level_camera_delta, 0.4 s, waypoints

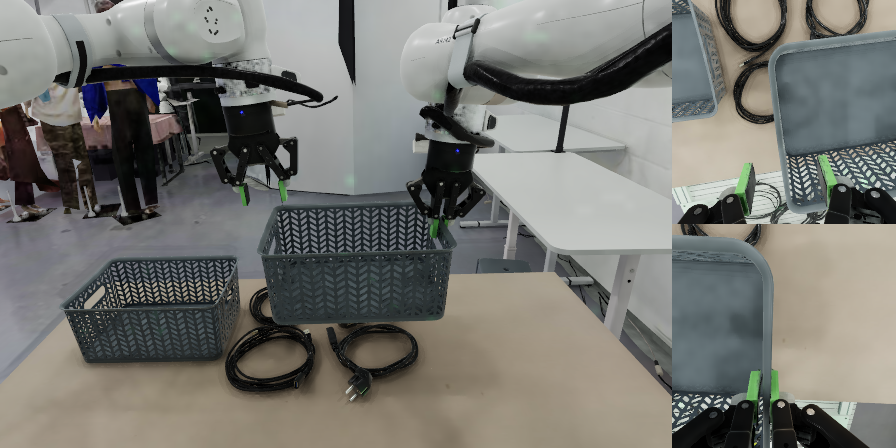R 169 297 693, -9 100 0, 100 9 0, 5. L -126 231 696, 9 100 0, 100 -9 -1, 56. Camera 569, -1 37 93, 100 3 0

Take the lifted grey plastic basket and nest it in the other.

R500500500500500500496 L502549494501499499499
